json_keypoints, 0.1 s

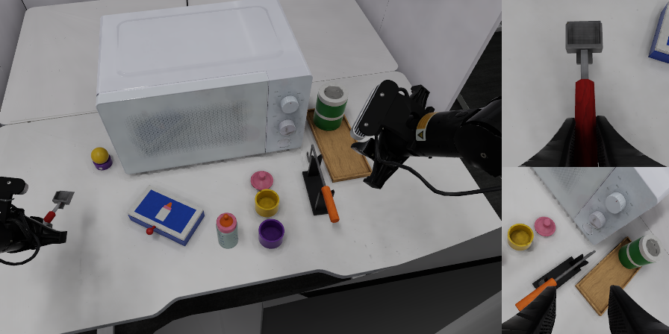R 227 -226 320, 65 23 -72, 66 -63 40, 37. L 265 354 146, 51 -15 -85, -29 -96 -1, 14. Camera -142 37 796, 58 -12 -80, -19 -98 0
{"right": {"points": [148.7, -253.3, 406.4, 208.3, -207.9, 308.5, 246.2, -243.8, 331.5]}, "left": {"points": [203.9, 372.3, 248.0, 259.6, 338.2, 146.0, 269.5, 370.2, 146.2]}}

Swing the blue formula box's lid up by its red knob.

{"right": {"points": [173.1, -230.8, 411.3, 229.1, -184.9, 311.5, 269.9, -214.2, 336.8]}, "left": {"points": [201.9, 371.6, 251.1, 260.7, 343.6, 149.8, 266.6, 362.7, 149.9]}}
